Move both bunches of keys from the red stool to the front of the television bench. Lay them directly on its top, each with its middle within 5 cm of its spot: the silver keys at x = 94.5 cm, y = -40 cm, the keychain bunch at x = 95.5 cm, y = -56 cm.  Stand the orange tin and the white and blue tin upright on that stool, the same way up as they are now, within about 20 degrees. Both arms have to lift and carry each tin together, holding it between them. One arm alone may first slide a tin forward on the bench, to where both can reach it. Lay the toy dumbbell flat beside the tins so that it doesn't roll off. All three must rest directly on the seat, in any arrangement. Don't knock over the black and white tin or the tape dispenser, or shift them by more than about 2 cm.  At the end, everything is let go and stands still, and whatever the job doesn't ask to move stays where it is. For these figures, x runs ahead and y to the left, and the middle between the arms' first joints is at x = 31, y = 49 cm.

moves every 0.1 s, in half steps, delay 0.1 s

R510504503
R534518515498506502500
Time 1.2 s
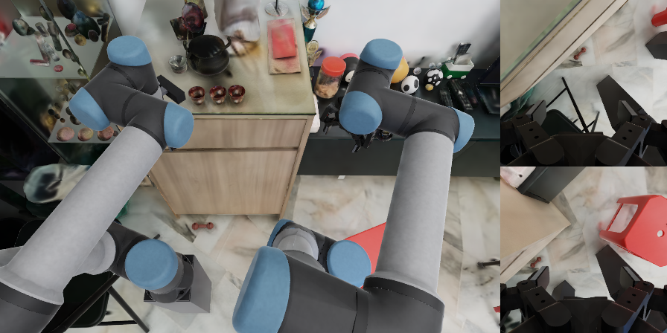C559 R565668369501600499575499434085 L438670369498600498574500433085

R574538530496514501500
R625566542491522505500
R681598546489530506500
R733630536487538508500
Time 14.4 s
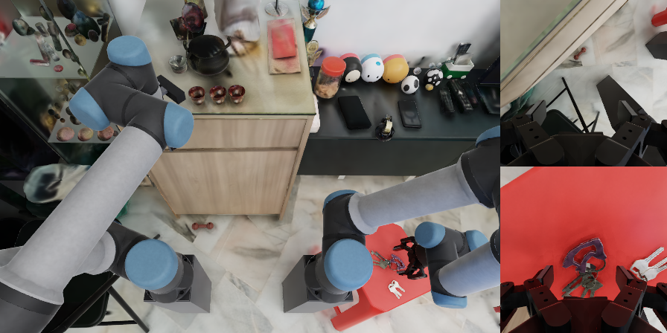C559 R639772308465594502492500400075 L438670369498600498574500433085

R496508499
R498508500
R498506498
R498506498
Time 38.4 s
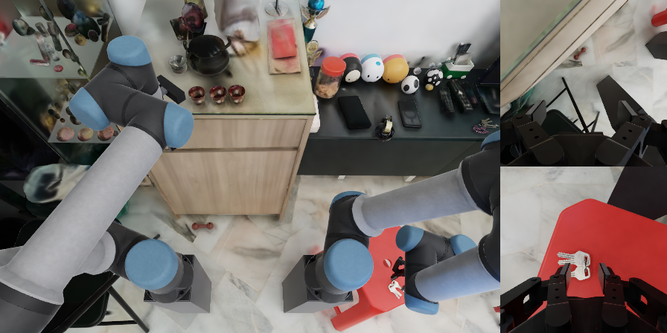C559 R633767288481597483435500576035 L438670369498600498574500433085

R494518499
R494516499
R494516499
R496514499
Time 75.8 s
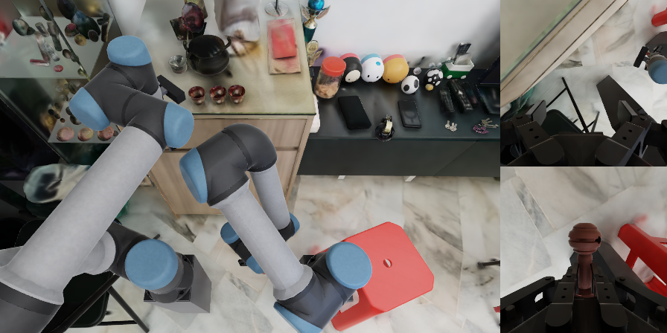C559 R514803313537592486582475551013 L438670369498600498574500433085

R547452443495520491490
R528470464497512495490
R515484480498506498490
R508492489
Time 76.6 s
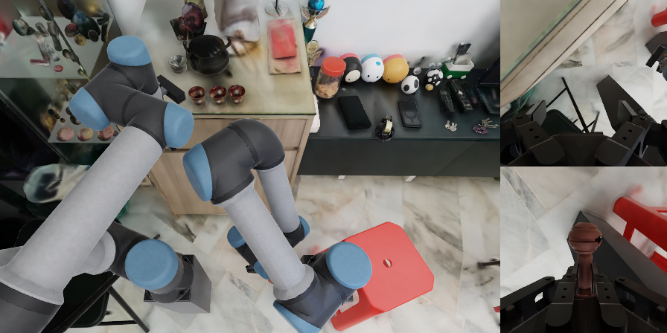C559 R521795304540590480585472544013 L438670369498600498574500433085

R499500504500502500490
R502494516502508498490
R505486535506518499490
R511476558510530498490
R522466582517542497490
R535454604521554493490
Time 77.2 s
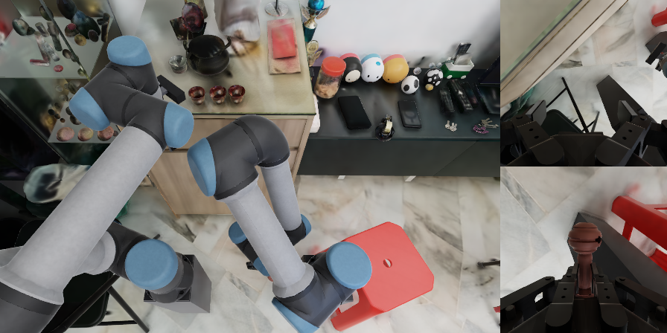C559 R522793308539590479588471537013 L438670369498600498574500433085

R552442623526566490490
R572432635530576488490
R595422642533586485490
R622414642535594483490
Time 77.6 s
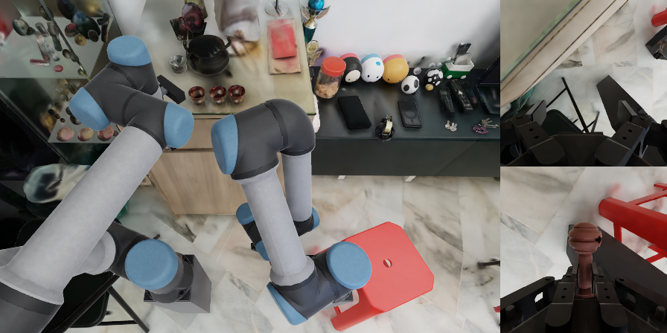C559 R528786324536591479593465505013 L438670369498600498574500433085

R649406634536602479490
R673398622536608475490
R695394601535612473490
R713390575535616469490
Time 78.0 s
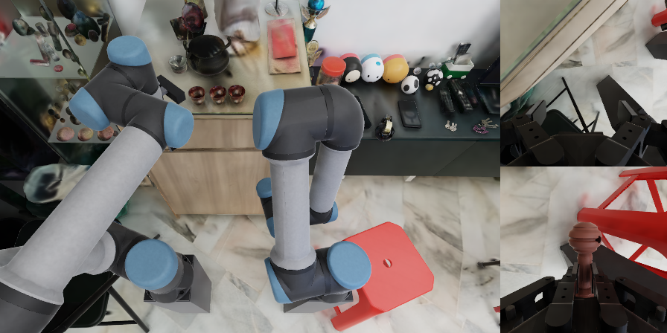C559 R544776339534591478585460466013 L438670369498600498574500433085

R724388547533618467490
R730388515532618464490
R727388484528618462490
R719390455524616459490
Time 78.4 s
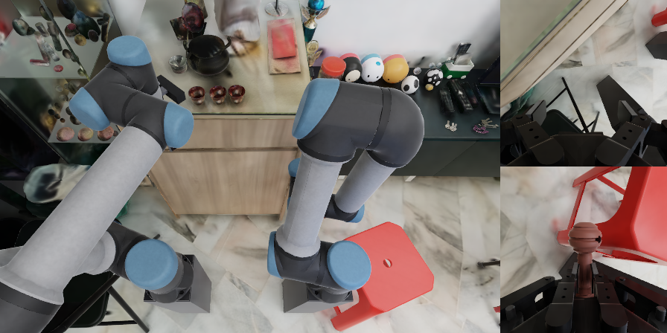C559 R573761346534590474547459422013 L438670369498600498574500433085

R705394430521612459490
R688400410518608460490
R666406396516602462490
R643414388512594463490
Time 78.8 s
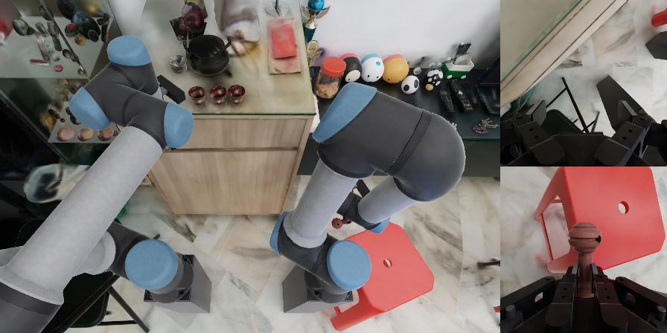C559 R598748338534587465499463407013 L438670369498600498574500433085

R619422387509586467490
R596432391507576471490
R574442402504564474490
R555454419503550478490
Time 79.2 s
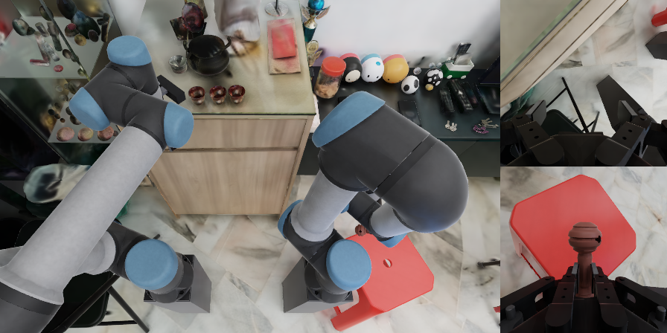C559 R612739325532584457462470412013 L438670369498600498574500433085

R538468439500536484490
R522480461500524490490
R514488478499514494490
R506494489500506498490
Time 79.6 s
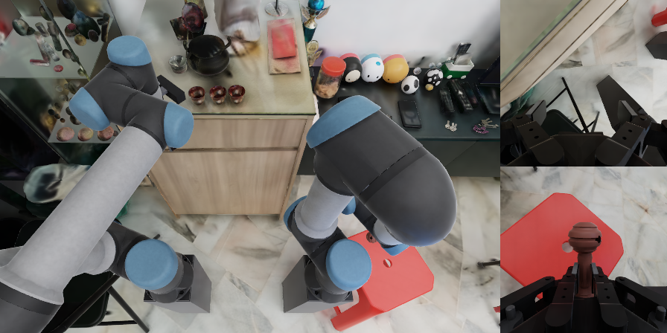C559 R616736319531583453449473418013 L438670369498600498574500433085

R503496494
R503498496
hold
hold
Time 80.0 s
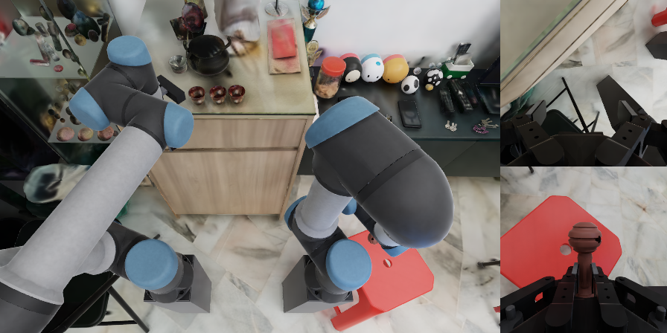C559 R616735317531583453447474419013 L438670369498600498574500433085

R504504501500504500490
R510514498506518503490
R521528495513540508490
R536546489522566514490
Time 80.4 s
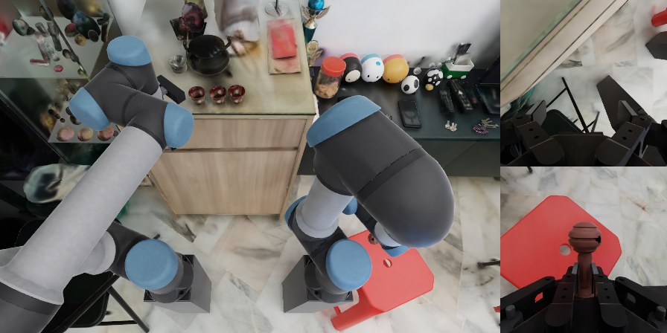C559 R617736317528583453444474421013 L438670369498600498574500433085

R549562483532594517490
R562576475539618520490
R574582467543640523490
R583584458547658523490
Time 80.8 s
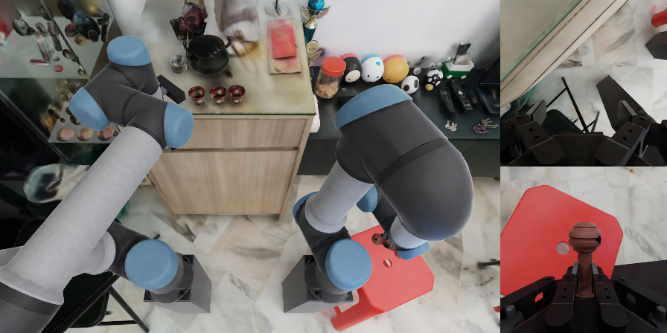C559 R622743315507590457422478441013 L438670369498600498574500433085

R591582449547670525490
R596576440544674527490
R599566432542672527490
R598556426538664526490
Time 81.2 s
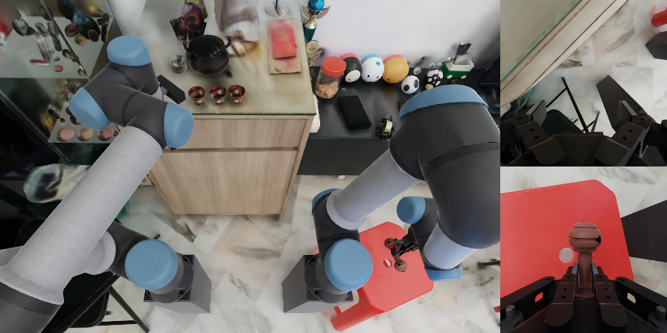C559 R633754308472595486404473507013 L438670369498600498574500433085

R590544427535646526490
R577534431529622523490
R559524446522592517490
R540514464512560512490
